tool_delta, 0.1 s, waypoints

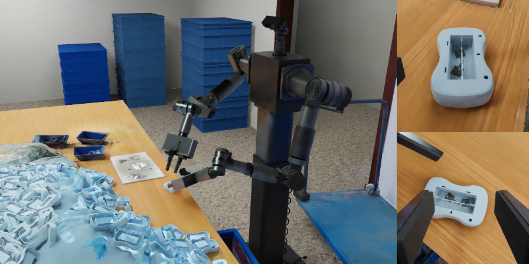R -122 776 1633, -31 82 -49, -84 0 54, 39. L -95 822 1585, -58 50 64, 74 -1 67, 78. Camera 867, 0 34 94, 100 0 0

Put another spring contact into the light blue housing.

R500500500500500500501 L500499500500500500500
